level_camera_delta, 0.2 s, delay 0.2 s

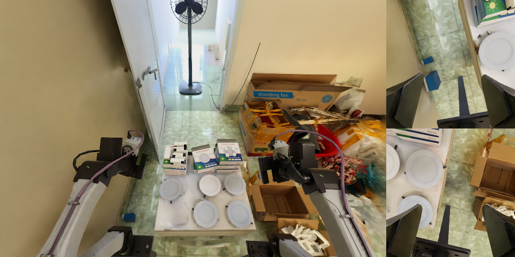R 325 606 314, -13 77 63, 98 0 21, 87. L -259 611 344, 15 76 63, 96 5 -29, 85. Camera 837, 0 72 69, 100 0 0

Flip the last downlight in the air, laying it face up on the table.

R500500500500500500501 L504493495500501496501
